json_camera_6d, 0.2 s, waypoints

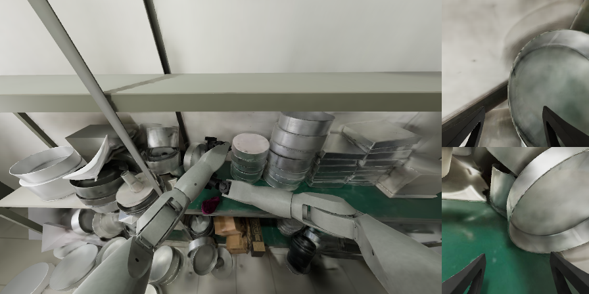R -126 194 813, -76 -15 64, 41 -87 28, 69. L -105 -13 853, -56 -6 83, -4 100 4, 65. Base. Camera 730, -1 -80 -60
{"right": {"position": [-0.126, 0.194, 0.813], "rotation": [-0.509, -0.474, -0.718, 0.410, -0.867, 0.282], "gripper": 0.069}, "left": {"position": [-0.105, -0.013, 0.853], "rotation": [0.827, 0.013, 0.563, -0.044, 0.998, 0.041], "gripper": 0.065}, "base": [0.000, 0.000, 0.000]}

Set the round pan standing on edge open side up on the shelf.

{"right": {"position": [-0.134, 0.194, 0.820], "rotation": [-0.505, -0.449, -0.737, 0.383, -0.882, 0.275], "gripper": 0.069}, "left": {"position": [-0.111, -0.020, 0.851], "rotation": [0.808, 0.013, 0.590, -0.058, 0.997, 0.056], "gripper": 0.065}, "base": [0.000, 0.000, 0.001]}
